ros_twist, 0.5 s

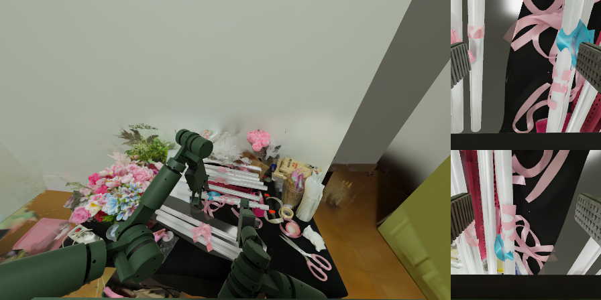R 485 -65 123, 71 -1 -70, -69 13 -71, 85. L 553 102 147, 11 -9 -99, 98 -18 12, 85. Base. Head 0 32. Camera 106 2 696, 85 0 -53, 0 -100 0

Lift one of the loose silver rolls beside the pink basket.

right_twist: {linear: {x: 0.000, y: 0.000, z: 0.000}, angular: {x: 0.00, y: 0.00, z: 0.00}}
right_gripper: {position: 0.085}
left_twist: {linear: {x: 0.000, y: 0.000, z: 0.000}, angular: {x: 0.00, y: 0.00, z: 0.00}}
left_gripper: {position: 0.085}
cmd_vel: {linear: {x: 0.050, y: 0.000}, angular: {z: -0.004}}
head: {pan: 0.00, tilt: 0.00}
